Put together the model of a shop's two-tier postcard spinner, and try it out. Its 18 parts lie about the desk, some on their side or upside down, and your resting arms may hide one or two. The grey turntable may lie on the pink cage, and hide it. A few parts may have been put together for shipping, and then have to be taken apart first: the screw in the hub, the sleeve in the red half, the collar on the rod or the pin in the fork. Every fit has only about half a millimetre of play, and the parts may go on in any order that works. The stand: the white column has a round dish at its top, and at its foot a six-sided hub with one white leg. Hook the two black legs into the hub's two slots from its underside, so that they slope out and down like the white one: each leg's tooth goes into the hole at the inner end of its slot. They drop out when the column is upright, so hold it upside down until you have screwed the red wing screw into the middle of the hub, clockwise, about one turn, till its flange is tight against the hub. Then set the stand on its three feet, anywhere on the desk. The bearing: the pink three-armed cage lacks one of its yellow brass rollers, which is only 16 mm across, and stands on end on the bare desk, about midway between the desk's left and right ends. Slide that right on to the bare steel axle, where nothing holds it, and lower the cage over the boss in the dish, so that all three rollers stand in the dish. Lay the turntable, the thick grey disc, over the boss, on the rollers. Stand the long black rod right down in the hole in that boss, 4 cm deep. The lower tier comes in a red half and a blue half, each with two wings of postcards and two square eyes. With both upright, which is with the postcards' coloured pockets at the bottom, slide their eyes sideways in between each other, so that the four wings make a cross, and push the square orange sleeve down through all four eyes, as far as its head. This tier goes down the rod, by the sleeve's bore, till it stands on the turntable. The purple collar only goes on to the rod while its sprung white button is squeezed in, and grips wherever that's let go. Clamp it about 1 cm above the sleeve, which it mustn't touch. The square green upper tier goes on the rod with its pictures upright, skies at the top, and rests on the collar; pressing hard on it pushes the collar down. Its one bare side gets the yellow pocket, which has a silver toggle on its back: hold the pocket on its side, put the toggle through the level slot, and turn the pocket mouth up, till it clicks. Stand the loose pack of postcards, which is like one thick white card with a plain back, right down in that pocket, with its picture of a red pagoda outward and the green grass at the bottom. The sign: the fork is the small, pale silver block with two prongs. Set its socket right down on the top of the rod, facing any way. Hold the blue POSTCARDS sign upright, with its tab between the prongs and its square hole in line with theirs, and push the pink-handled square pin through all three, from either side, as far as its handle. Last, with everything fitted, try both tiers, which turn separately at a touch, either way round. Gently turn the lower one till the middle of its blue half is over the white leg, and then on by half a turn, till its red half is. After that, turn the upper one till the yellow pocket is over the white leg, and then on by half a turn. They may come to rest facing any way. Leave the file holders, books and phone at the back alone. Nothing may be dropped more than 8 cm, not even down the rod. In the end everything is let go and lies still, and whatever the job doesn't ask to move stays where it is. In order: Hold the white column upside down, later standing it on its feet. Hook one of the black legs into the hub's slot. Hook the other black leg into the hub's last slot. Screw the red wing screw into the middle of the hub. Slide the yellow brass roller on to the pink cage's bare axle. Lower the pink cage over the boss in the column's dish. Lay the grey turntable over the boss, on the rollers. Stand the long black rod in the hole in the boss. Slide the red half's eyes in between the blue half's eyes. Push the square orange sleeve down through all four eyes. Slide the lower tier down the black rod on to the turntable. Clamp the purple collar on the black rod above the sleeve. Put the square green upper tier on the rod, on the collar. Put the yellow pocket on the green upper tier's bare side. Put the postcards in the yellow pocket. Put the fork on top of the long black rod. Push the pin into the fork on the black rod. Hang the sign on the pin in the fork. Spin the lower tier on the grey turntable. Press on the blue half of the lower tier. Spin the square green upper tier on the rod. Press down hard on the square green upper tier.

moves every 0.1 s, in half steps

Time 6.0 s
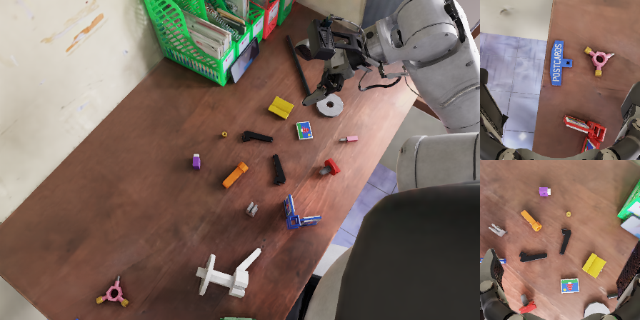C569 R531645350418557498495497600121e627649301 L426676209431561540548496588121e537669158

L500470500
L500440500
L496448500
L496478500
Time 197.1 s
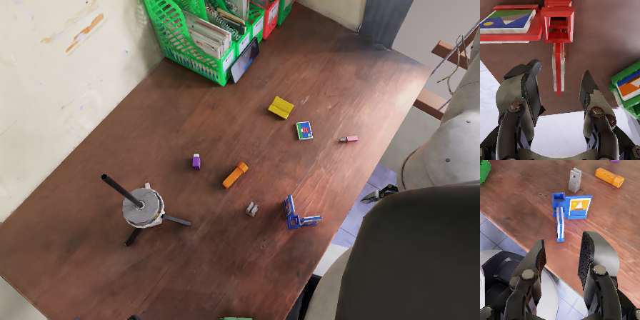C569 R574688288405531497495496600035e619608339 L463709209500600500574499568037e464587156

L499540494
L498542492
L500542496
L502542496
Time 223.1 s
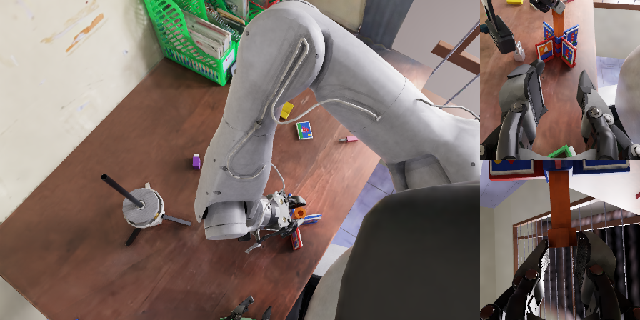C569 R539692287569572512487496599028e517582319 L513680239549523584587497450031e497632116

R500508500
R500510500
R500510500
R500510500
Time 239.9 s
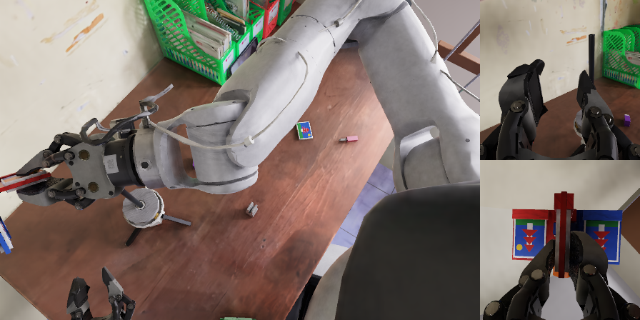C569 R434595280402515490516554417013e547590347 L441638253469472591593509535031e501648127

R503548562465528454490e492534502
R517550551466522453490e495534503
R527548537467518454490e497532502
R535546526469516458490e497530502
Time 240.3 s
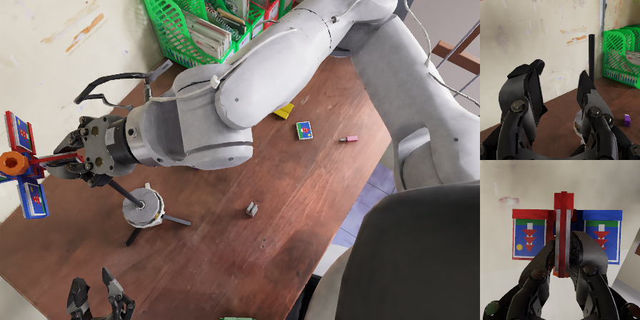C569 R439607290412547498516527405013e546596347 L441638253469472591593509535031e501648127

R538540516471512461490e498528501
R542534507474506465490e498524501
R539526502477504470490e501522502
R533518501481504477490e500518500
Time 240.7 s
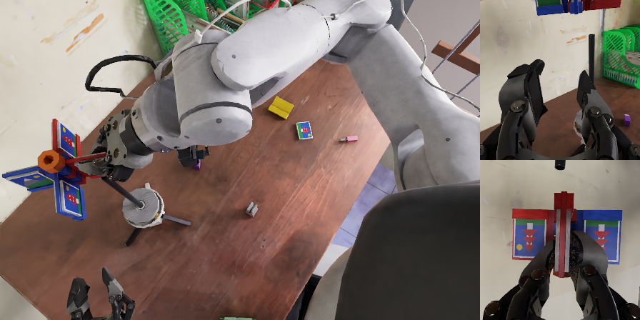C569 R448614291426567492516506401013e546600347 L441638253469472591593509535031e501648127

R523512500487502482490e500512500
R513506499492500491490e500508500
R504500500e500504500
hold
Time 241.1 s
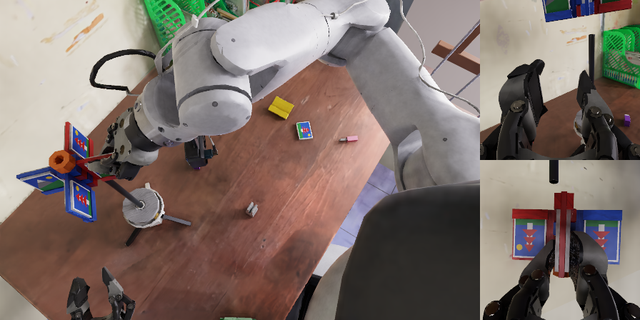C569 R450615291430571490515500401013e546602347 L441638253469472591593509535031e501648127

hold
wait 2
R500506500
R500512500
R500514500
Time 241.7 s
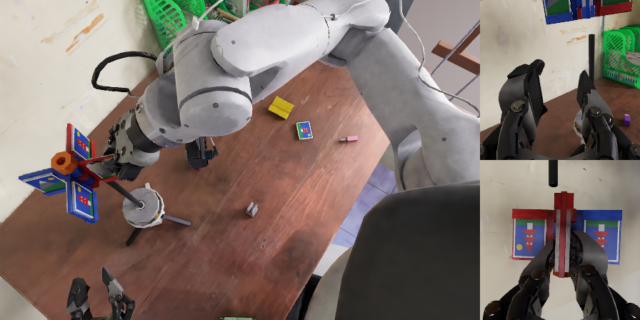C569 R450616291430571489515500401013e546603347 L441638253469472591593509535031e501648127

R500514500e492528495
R498512501e490532495
R500512496
R500512496
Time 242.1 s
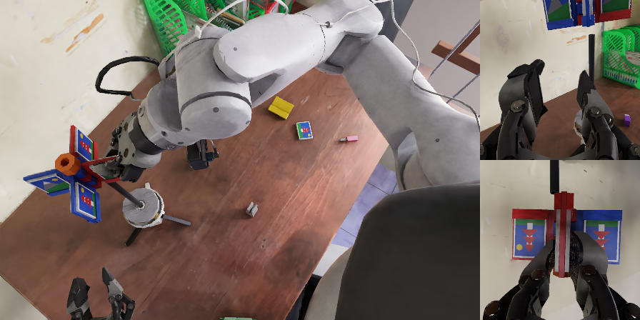C569 R450618291430571489515500401013e545607347 L441638253469472591593509535031e501648127

R499510498
R500508500
R500508500e495516496
R498510501e494518494
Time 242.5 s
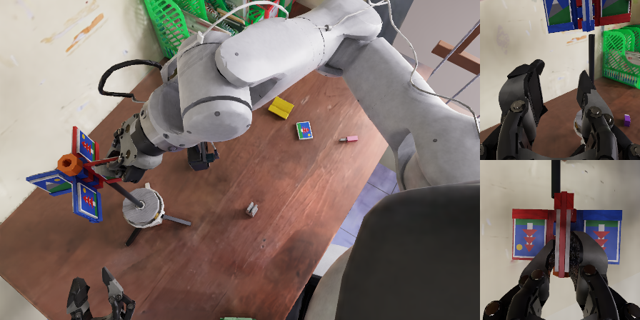C569 R450620291430571490515500401013e546609347 L441638253469472591593509535031e501648127

R500510496
R501510497
R499508498499500498490
R497508499
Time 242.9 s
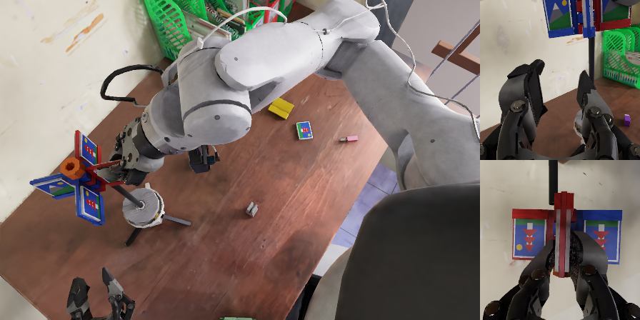C569 R450622291431571489515500401013e545611347 L441638253469472591593509535031e501648127

R498506501
R499504498
hold
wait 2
R501500502501500502490
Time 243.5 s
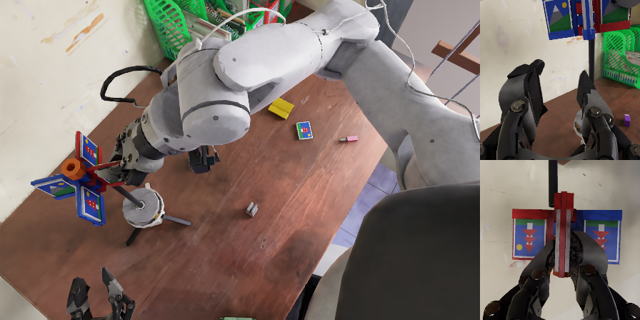C569 R450622291431571489515499401013e546611347 L441638253469472591593509535031e501648127

R503500505502500503490
R505502509502500503490
R505502509500500504490
R504498507
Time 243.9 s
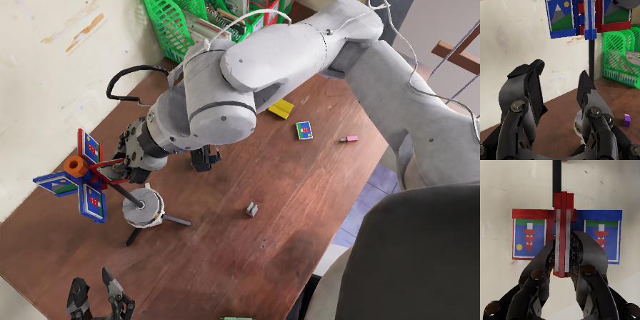C569 R451623292429570490515500401013e548612348 L441638253469472591593509535031e501648127

R504500507502500503490
R504498507503500505490
R505500509e511516503
R505500509500500504490e511518503
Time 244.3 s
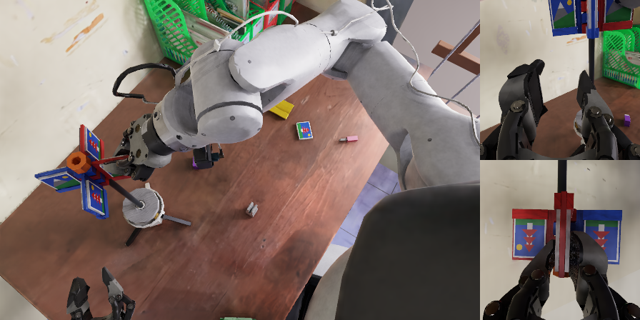C569 R452622293427568491515502401013e549613348 L441638253469472591593509535031e501648127

R506502506
R502500503
hold
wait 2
R499500503502500503490
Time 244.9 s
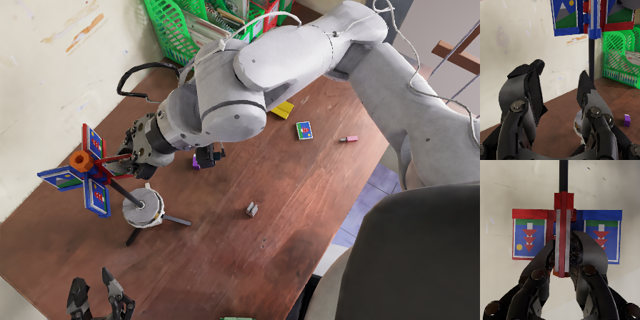C569 R452623294426567491515502401013e551614348 L441638253469472591593509535031e501648127

R500500504
R502506503
R501508502
R501510502
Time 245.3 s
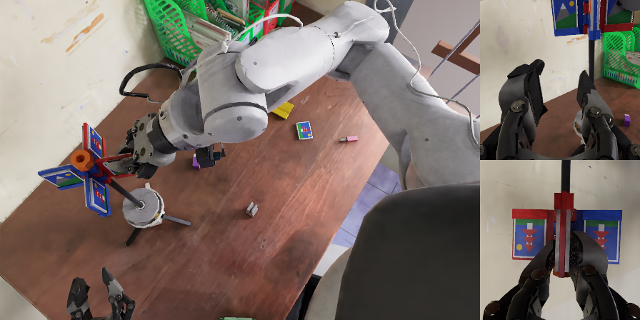C569 R452623294426566491515503401013e551614349 L441638253469472591593509535031e501648127

R500508500
R500508500
R500510500
R502512499
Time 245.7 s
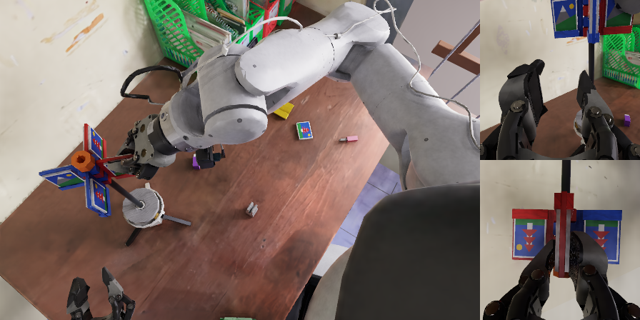C569 R452625294426566491515503401013e552615349 L441638253469472591593509535031e501648127

R503510501
R500508500
R500510500
R500512500
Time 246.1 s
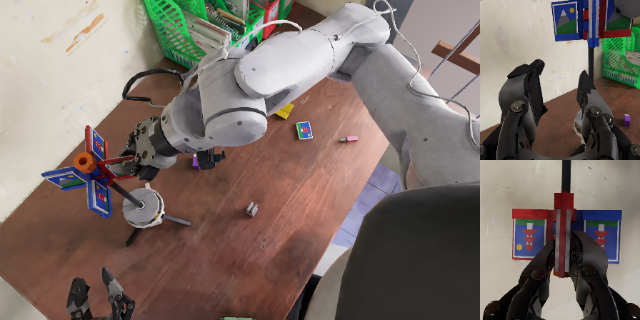C569 R452626294426566491515503401013e552616349 L441638253469472591593509535031e501648127

R500510500
R501508502
R500510500e501514497
R502512499e500516496
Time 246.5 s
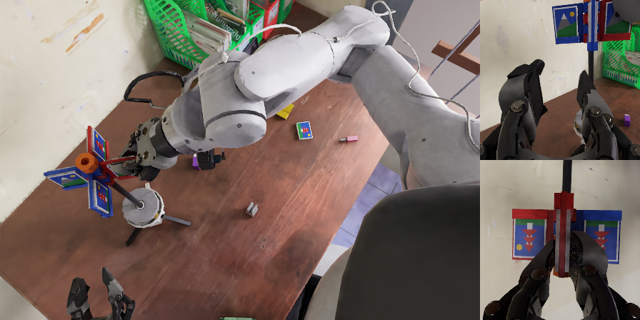C569 R452628295425566491514503401013e553617349 L441638253469472591593509535031e501648127

R502510496
R502504499
hold
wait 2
R500512500
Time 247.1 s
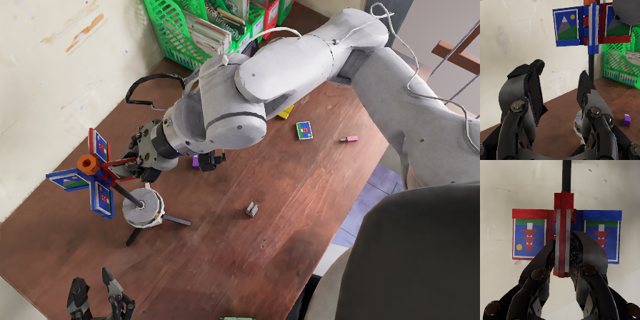C569 R452629295426566491515503401013e553618348 L441638253469472591593509535031e501648127

R500522500
R502530499
R502532499
R502532499
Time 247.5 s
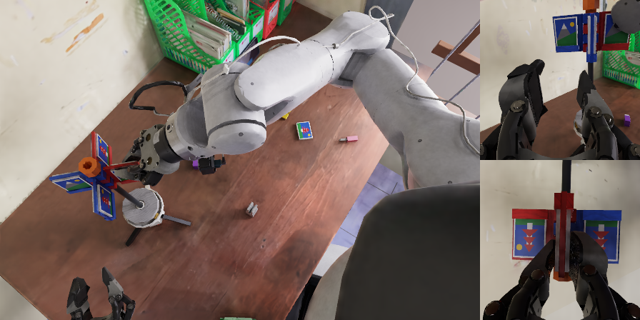C569 R452632294424565491515504401013e554620348 L441638253469472591593509535031e501648127

R503538501
R504546500
R509554499502500492490
R512564500502500487490
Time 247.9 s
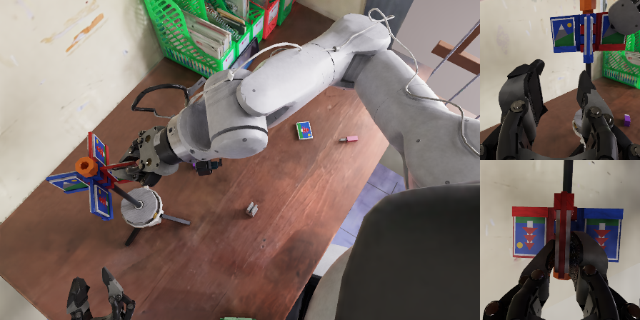C569 R450632295421561492514505401013e556622348 L441638253469472591593509535031e501648127

R513574499501498486490
R515582498499500484490e513530494
R519592500498500482490e512532493
R507552496499500494490
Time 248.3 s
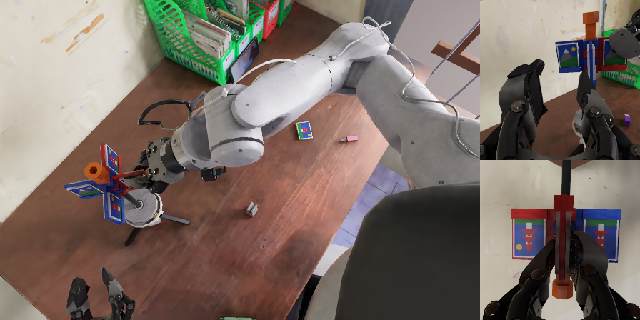C569 R452644294425565491515504401013e557626348 L441638253469472591593509535031e501648127

R504536500
R503536498
R503538501
R503538501
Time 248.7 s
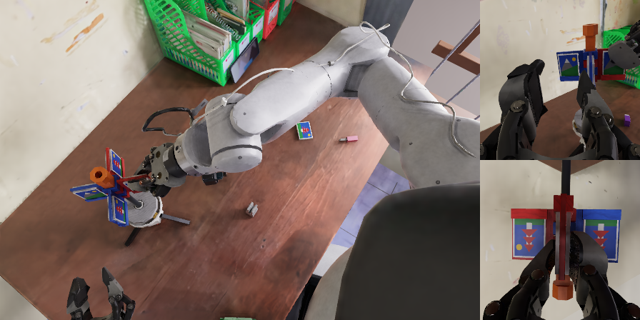C569 R452649294425566492515504401013e559628347 L441638253469472591593509535031e501648127

R503536501
R504536500
R504536500
R504536500
